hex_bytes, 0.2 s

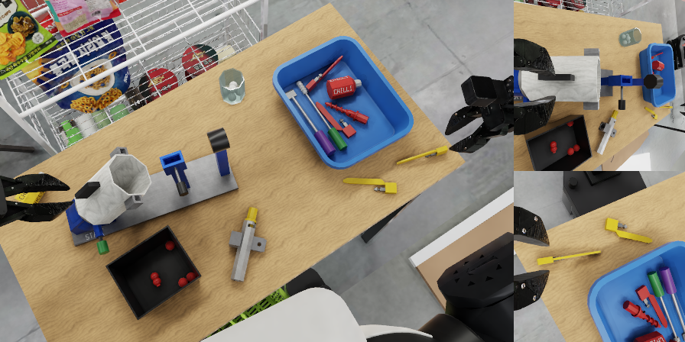R 426 990 430, -36 93 -6, -10 2 99, 33. L -352 867 264, 67 69 26, 36 1 -93, 26. Camera 1077, 0 94 34, 100 0 0

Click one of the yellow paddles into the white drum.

71E8198798637B76A3A46800800800800800800B3B
